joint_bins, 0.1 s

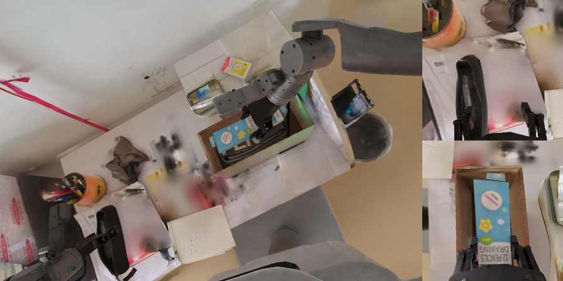R joints 82 48 -101 -104 43 30 43, 358 -48 208, -5 54 -84, 100 8 -1, 48. L joints -77 115 110 -120 -86 40 4, 241 453 143, 33 -6 -94, -6 -100 4, 72. Camera 156 -52 883, 29 15 -95, -32 -92 -24

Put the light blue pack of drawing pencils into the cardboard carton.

128 128 128 128 128 128 128 16 128 129 130 130 127 126 128 255
